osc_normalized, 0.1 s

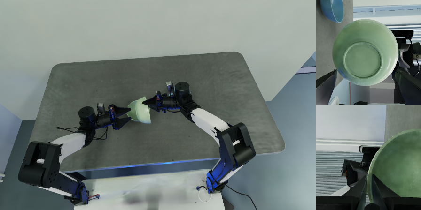R 336 -13 247, 17 97 -17, 1 -18 -98, 4. L 315 68 196, 27 -96 -9, 1 -9 100, 77. Camera -132 -39 948, 54 -4 -84, -8 -100 -1

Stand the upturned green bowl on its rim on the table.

[0.002, -0.001, 0.001, 0.000, 0.000, 0.000, 1.00, 0.000, 0.000, 0.000, 0.000, 0.000, 0.000, -0.73]
